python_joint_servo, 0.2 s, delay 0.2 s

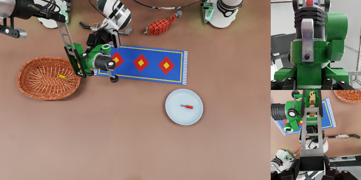R joints -27 -13 37 -106 37 76 32, 368 -272 472, -38 41 -83, -41 -88 -24, 50. L joints -74 55 -2 -83 128 92 136, 419 -201 271, 90 -25 37, -40 -11 91, 41. Camera 844 27 1039, -33 -2 -94, -2 100 -2
right.servo_j([-0.480, -0.234, 0.638, -1.849, 0.648, 1.321, 0.563])
right.gripper.move(0.050)
left.servo_j([-1.294, 0.958, -0.042, -1.455, 2.234, 1.602, 2.380])
left.gripper.move(0.041)

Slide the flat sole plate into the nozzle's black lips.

right.servo_j([-0.475, -0.121, 0.691, -1.877, 0.591, 1.440, 0.553])
right.gripper.move(0.009)
left.servo_j([-1.294, 0.964, -0.045, -1.438, 2.229, 1.592, 2.384])
left.gripper.move(0.001)
